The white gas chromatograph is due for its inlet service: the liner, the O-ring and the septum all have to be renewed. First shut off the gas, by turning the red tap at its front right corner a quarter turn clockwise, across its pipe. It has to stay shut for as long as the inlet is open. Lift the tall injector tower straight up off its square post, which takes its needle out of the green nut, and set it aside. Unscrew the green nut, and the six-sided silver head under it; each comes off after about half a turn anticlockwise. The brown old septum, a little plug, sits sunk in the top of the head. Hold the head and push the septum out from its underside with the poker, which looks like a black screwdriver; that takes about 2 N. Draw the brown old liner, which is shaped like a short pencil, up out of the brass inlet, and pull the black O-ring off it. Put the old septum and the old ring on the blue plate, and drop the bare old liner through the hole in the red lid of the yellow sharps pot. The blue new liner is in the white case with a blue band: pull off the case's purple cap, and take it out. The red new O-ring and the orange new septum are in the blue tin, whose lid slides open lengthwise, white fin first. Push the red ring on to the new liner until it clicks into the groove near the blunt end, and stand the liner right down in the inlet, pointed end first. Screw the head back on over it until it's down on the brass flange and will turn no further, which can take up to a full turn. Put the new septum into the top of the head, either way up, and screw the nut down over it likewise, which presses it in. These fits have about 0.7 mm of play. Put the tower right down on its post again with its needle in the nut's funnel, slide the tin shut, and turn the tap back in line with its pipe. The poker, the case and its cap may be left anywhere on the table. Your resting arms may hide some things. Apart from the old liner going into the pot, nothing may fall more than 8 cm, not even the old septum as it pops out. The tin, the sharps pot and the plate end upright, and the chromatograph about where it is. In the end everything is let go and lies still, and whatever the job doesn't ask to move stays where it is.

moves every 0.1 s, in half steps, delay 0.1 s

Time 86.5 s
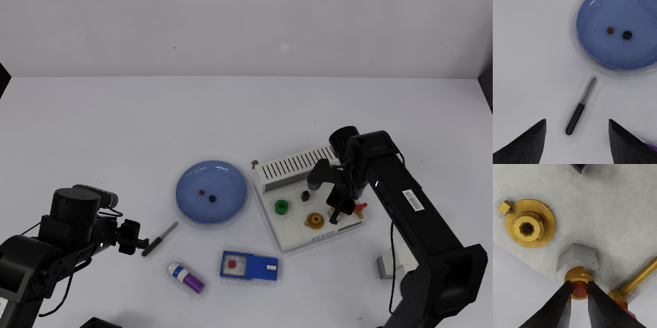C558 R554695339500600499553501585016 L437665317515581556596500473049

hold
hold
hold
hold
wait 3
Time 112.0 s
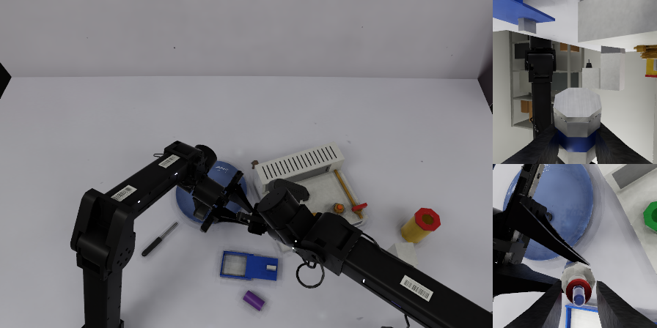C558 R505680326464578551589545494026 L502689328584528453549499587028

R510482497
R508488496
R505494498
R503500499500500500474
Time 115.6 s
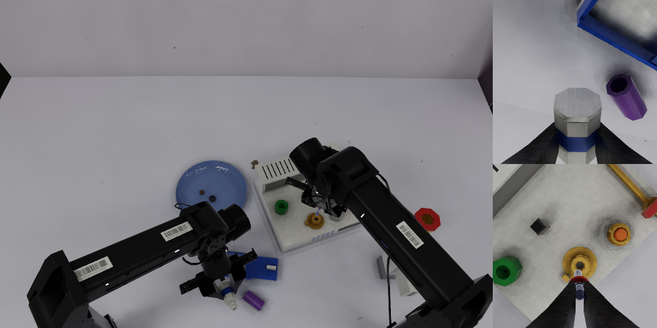C558 R540681335512596526590501456007 L486705288517592464592498539028

L469542504532518513490
L488538511518508504490
L496532511510504501490
L503526510
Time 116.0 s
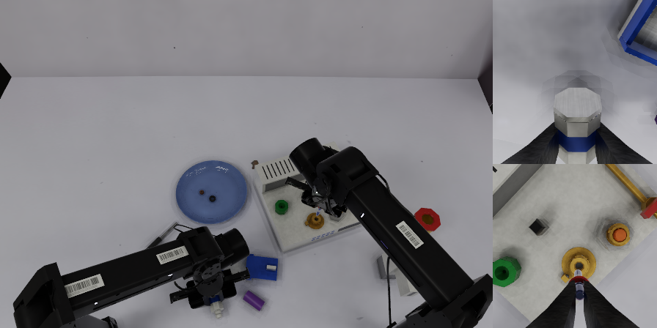C558 R540681335512596526590500456007 L480713287506597478596501529028

L504520508
L502512507504500499518
L500506506504500499518
L500502506504500499512
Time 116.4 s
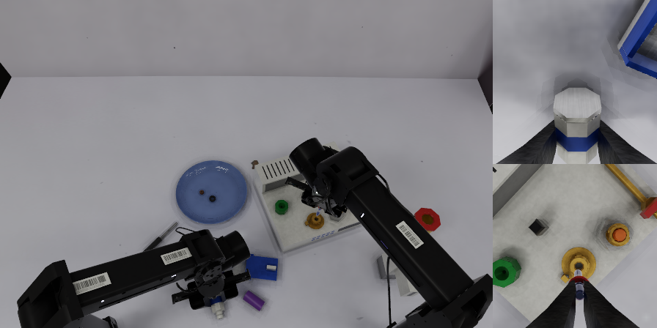C558 R540681335512596526590500456007 L480716287506597478596500529037

L500502506
L500502506
L498502506
L498502506
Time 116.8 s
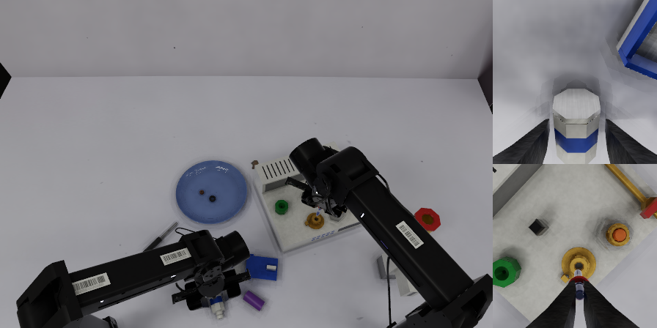C558 R540681335512596526590500456007 L480716287507598479596499529044

hold
hold
hold
hold
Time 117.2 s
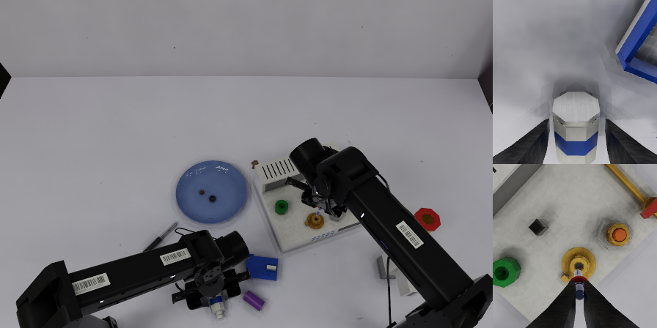C558 R540681335512596526590500456007 L480716288507598480596499529044

R502506501 L500486500
R504512499 L500472500
R502516501502500501494 L517448506510506501500
R501516503 L532432513520510503500
R499516504 L566444529540518505462
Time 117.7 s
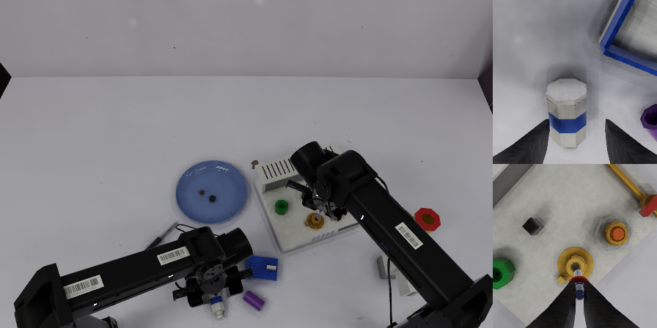C558 R541684334513596525590500455007 L483709289507599484597497526044

R499514504 L587462542558524509462
R499514504 L603478550569528509476
R499512504 L605482557572526506495
R499506504 L603488556570526505500
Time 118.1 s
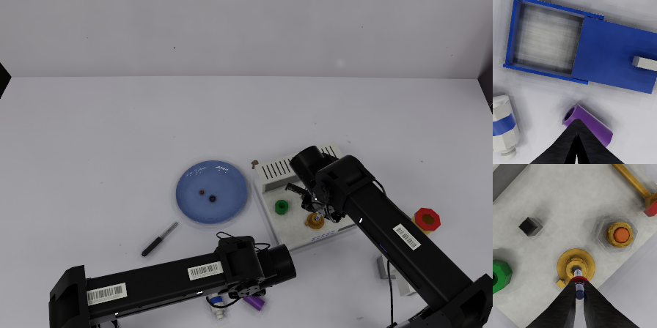C558 R541687334513596526589500455007 L501702296503598520600496507003

L600494555566526504500
L574498542550520502500
L551500530534514501500
L524496517516506501500
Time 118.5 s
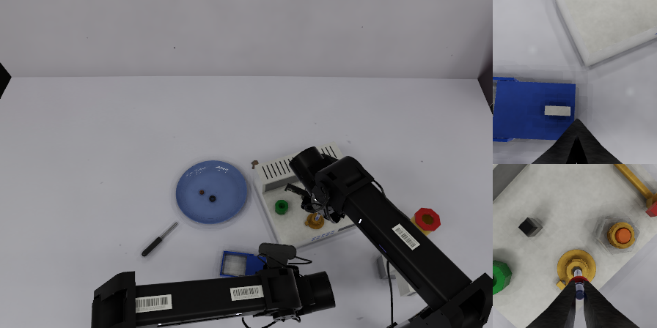C558 R541688335513596526589500455007 L517702303506585553600499490002

L512496508508502501500
L503498503
hold
hold
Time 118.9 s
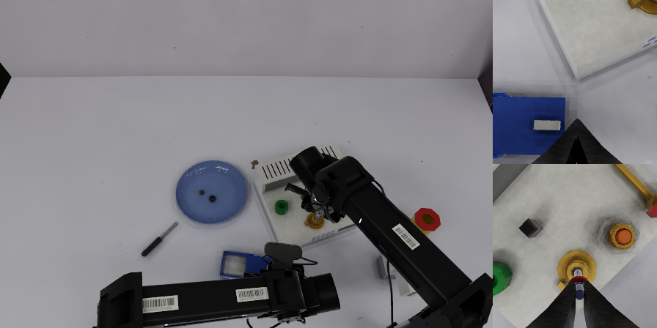C558 R541688335513596526589500455007 L519702305507582557599500489002

hold
R500512500 L501512503
R500522500 L501524503
R500536500 L501540504500502500500
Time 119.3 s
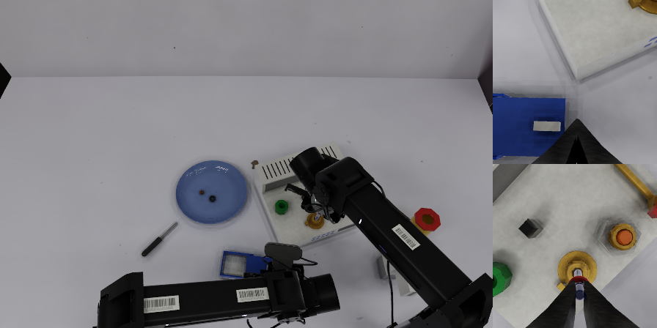C558 R541689335512596526590501455007 L519703305506582557599500489002

R500542500 L504546508
R499542502 L496532507
R499540502 L485516507
R499530502 L472504507
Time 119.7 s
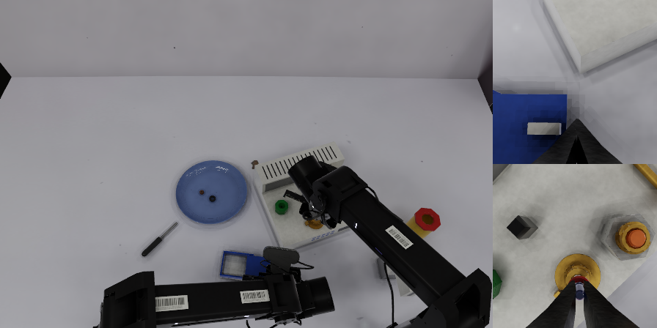C558 R541697335512596526590501456007 L518710306506582557599501488002

R500524500 L466500507
R500514500 L462498506
R500506500 L462500506
L460500505
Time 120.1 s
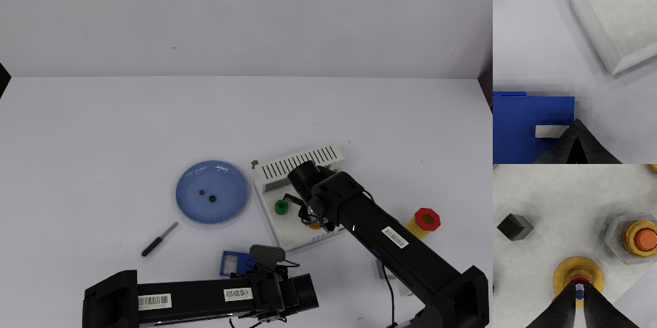C558 R541700335512596526590501456007 L510711307506581558599501488002

L460500505
L467500504
L473500504
L487500500
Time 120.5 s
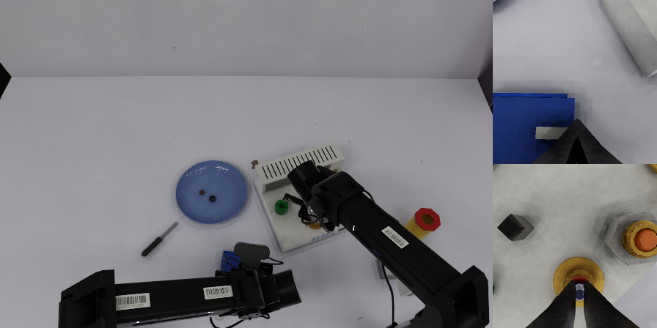C558 R541700335512596527590501456007 L503710308506581558599501488002

hold
hold
hold
R500504500 L504486495
R500508500 L508472494
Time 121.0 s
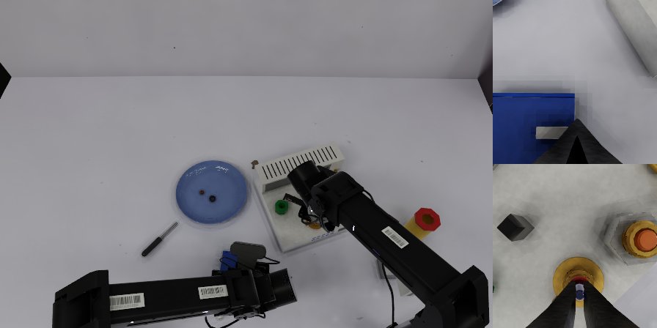C558 R541700335512596526590501456007 L502710308507581558599500488002

R500506500 L473446497498502499500
R500506500 L434430501500504500500
R500506500 L400428508499508502500
R500506500 L390436513499508504500
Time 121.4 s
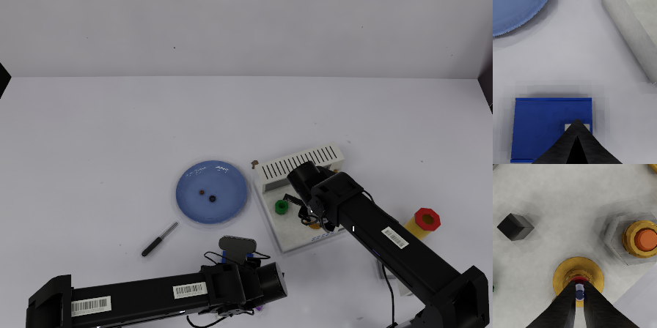C558 R541700335512596527590501456007 L495699309509581558599498486002

R500506500 L387440514499510504500
R500506500 L389438515499512504500
R500506500 L390438513499512504500
R500506500 L388438513499512504500
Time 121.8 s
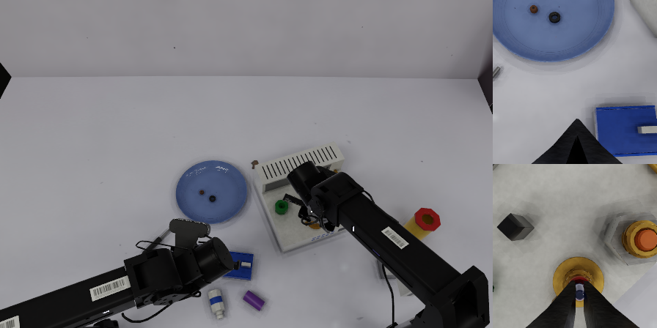C558 R541700335512596527590501456007 L473686312512581558598498483002

R500506500 L389440511499512504500
R500506500 L393436510499514504500
R500506500 L399438510499516504500
R500506500 L404440508499516502500
